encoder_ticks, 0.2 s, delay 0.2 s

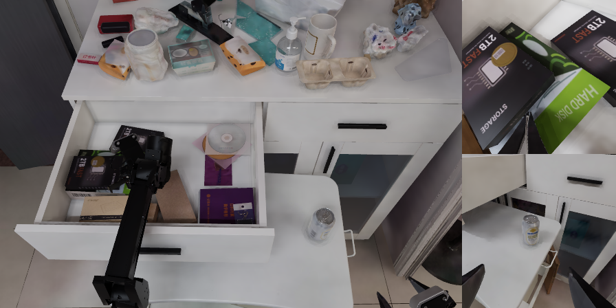R joints -29 36 41 -26 -58 -19, 253 -279 210, 84 48 -26, 49 -87 0, 88. L joints 0 112 130 -68 -45 -31, 470 427 233, 35 69 -63, 76 -60 -23, 0. Camera -33 71 1076, 58 8 -81, 13 -99 0
1723,2455,2512,1754,1390,1827,88,2051,3324,3532,1272,1541,1698,0

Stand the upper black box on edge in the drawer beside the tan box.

1723,2455,2512,1754,1390,1827,88,2082,3301,3494,1309,1477,1732,0
